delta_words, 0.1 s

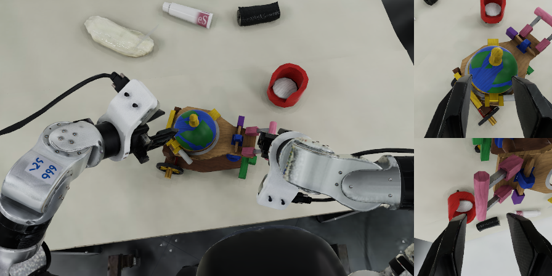R 118 490 191, -5 86 51, -96 -18 21, 36. L -65 447 207, 63 59 51, 63 1 -78, 36. Camera 686, 0 93 37, 100 0 0

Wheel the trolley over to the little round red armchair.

R right 0 tipaway 0 close 1 L right 1 down 3 near 2 tipnear 1 cw 1 open 2
